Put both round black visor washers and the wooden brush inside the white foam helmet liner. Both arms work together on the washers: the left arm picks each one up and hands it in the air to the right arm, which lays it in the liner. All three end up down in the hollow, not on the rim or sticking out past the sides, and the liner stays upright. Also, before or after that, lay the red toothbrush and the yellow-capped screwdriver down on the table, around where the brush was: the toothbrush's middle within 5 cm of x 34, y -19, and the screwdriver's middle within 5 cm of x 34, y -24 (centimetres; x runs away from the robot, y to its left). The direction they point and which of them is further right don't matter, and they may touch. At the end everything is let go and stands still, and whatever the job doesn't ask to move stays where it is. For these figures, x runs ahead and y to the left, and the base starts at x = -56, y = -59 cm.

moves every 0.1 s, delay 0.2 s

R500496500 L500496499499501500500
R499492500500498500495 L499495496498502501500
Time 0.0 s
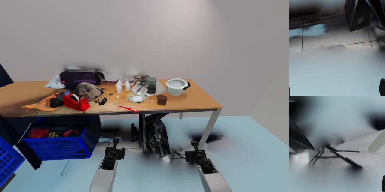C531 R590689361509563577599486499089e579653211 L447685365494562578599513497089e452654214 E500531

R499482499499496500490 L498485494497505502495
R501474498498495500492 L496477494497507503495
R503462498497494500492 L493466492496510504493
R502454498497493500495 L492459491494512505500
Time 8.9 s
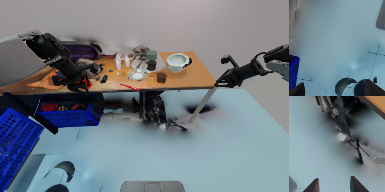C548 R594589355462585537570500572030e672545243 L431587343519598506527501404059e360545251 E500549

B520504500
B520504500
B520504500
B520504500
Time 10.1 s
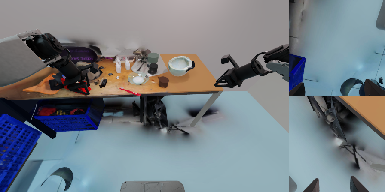C549 R596589353462585537570500572030e673545241 L433588342519598506526501404059e362546250 E500549

B520504500
B520504500
B520504500
B521504500
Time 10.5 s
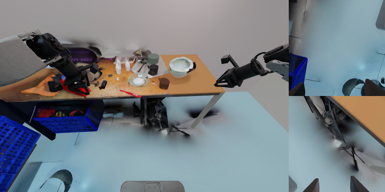C548 R594587353462585537569500572030e672544242 L432586340519598506527501404059e361544248 E500549

B521504500
B521504500
B520504500
B520504500
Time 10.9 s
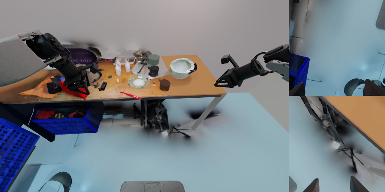C548 R591591351462585537569500572030e669547239 L429589339519598506527501404059e357547247 E500549

B520504500
B520504500
B520505500
B520505500
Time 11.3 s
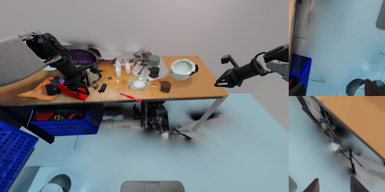C548 R592586349462585537570500572030e670542237 L430585337519598506526501404059e358543245 E500549

B520505500
B520504500
B520504500
B520504500
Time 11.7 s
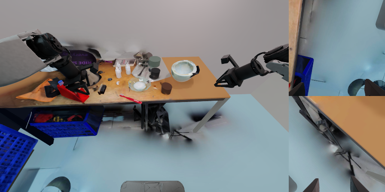C548 R595589350462585536569500573030e674545239 L433588337519598506528501404059e363546244 E500549

B520504500
B520504500
B520504500
B520504500
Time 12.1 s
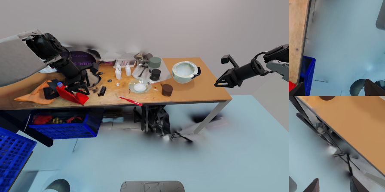C548 R593588352462585537569500572030e672544240 L431587339519598506527501404059e360545247 E500549

B520504500
B520504500
B520504500
B520504500
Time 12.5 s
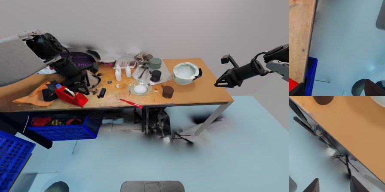C549 R596592350462585537570500572030e673548238 L434591339519598506526501404059e362549247 E500549

B520504500
B520505500
B520505500
B520505500
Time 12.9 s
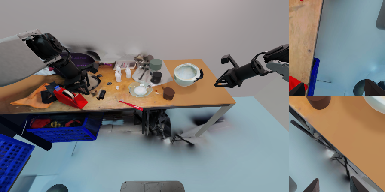C548 R595589353462585537569500572030e673545241 L432587340519598506527501404059e362545247 E500549

B520504500
B520504500
B520504500
B520504500
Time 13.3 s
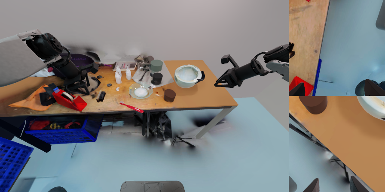C548 R589589351462585536569500573030e668545240 L427588338519598506527501404059e356546245 E500549

B521504500
B521504500
B521504500
B520504500
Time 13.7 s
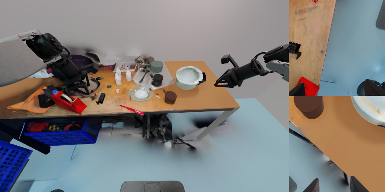C549 R593589351462585537569500572030e671546239 L430588338519598506527501404059e359546246 E500549

B520504500
B520504500
B520504500
B520504500
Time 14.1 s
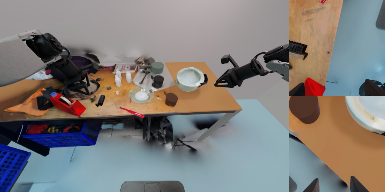C548 R594590352462585537569500572030e672546240 L432589339519598506527501404059e360547247 E500549

B520505500
B520505500
B520505500
B520504500
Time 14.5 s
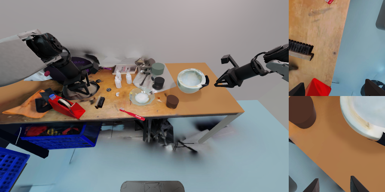C549 R593587353462585537569500572030e671544241 L430586339519598506527501404059e360544247 E500549

B520504500
B520504500
B520504500
B520504500
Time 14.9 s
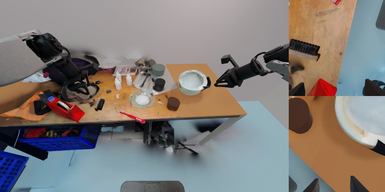C548 R593589352461585536568500573030e673545242 L431587338519598506528501404059e361545244 E500549

B520504500
B520504500
B520504500
B520504500
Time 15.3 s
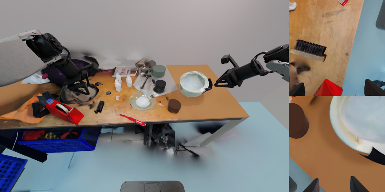C548 R593590352462585537569500572030e671547240 L431589340519598506527501404059e360547248 E500549

B520504500
B521504500
B521505500
B521505500
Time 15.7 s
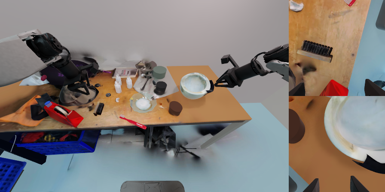C548 R595590352462585537570500572030e672546240 L432588341519598506526501403059e361546249 E500549

B520505500
B520504500
B520504500
B520504500
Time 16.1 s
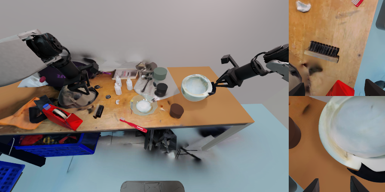C548 R593588352462585537570500572030e670545240 L430587340519598506526501404059e359545248 E500549

B520504500
B520504500
B520504500
B520504500
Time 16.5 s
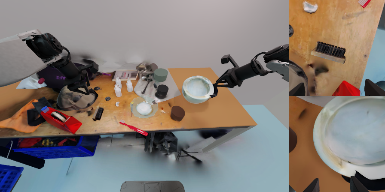C548 R593589350462585537569500572030e671546238 L430588338519598506527501404059e359546246 E500549

B520504500
B520504500
B520504500
B520504500
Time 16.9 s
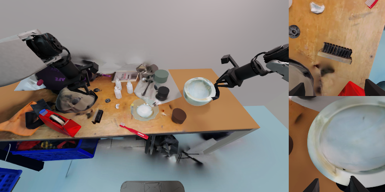C549 R594590350462585537569500572030e673546238 L432589337519598506527501404059e361547245 E500549

B520504500
B520505500
B520505500
B520505500
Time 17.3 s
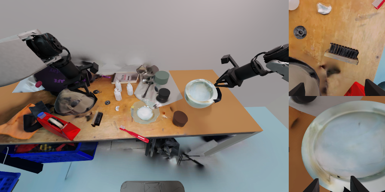C549 R595590352462585537569500572030e673546240 L433589339519598506527501404059e362547247 E500549

B520504500
B520504500
B520504500
B520504500
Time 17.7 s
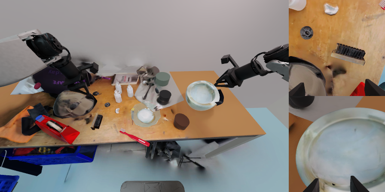C549 R593591350462585536569500573030e672547239 L431590336519598506528501404059e361548243 E500549

B520504500
B520504500
B520504500
B520504500
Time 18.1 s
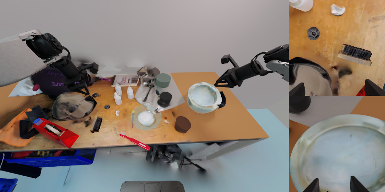C549 R595592350462585537569500572030e672549238 L432591338519598506527501404059e361549246 E500549

B521504500
B521504500
B516504500
B510503500
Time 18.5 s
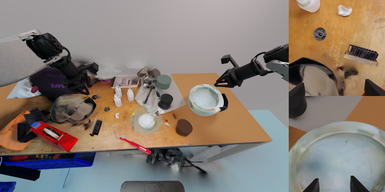C549 R593590351462585537570500571030e670547238 L431589340519598506526501403059e359547248 E500549

B506502500
hold
hold
hold
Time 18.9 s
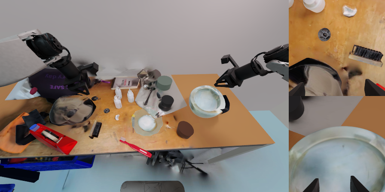C549 R592588353461585536569500573030e671544243 L430587339519598506528501404059e360545246 E500549

hold
L500501501500501500495
L500504502500503500495
L500510504500506500495
L499516505499508500500
L499525507499511500500e503511509
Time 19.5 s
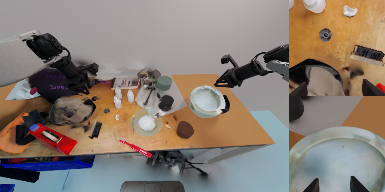C549 R592588353461585536569500573030e671544242 L429587340519598507525502403054e360545246 E500549

L500529509499513500500e505514511
L500538511499517500500e506516514
L500546511498519500500
L501535505498512501500
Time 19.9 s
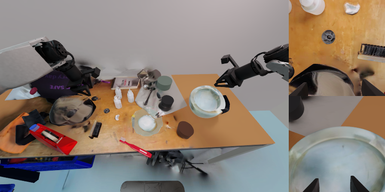C549 R592588353461585536569500573030e671544242 L428596344520598504508503400053e361548249 E500549

L501527506499511501500
L501526510500514500500
L500518509500510500500e505511509
L502522506499508500500e505513509
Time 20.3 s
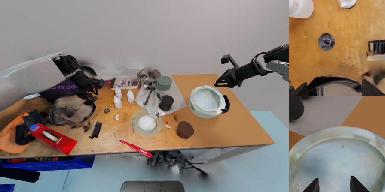C549 R592588353461585536568500573030e671544242 L428609346520598498491500400053e362552253 E500549

L503530502498510500500
L501525501499507500500
L502520502499505500500
L502517502500504500500
